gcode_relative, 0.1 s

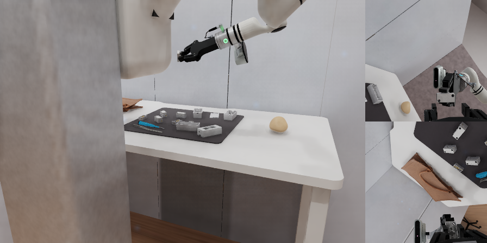R 362 16 255, -8 93 -36, -75 -29 -59, 20. L 334 71 251, 37 -93 -4, -53 -24 81, 48. Camera -517 -386 295, 87 40 -28, 41 -91 0

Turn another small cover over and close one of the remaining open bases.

T1 G91 G1 X0.0 Y0.0 Z0.0 A0.0 B0.0 C0.0 S8.2
T2 G91 G1 X0.9 Y-1.9 Z1.1 A-0.2 B-0.2 C0.0 S49.4
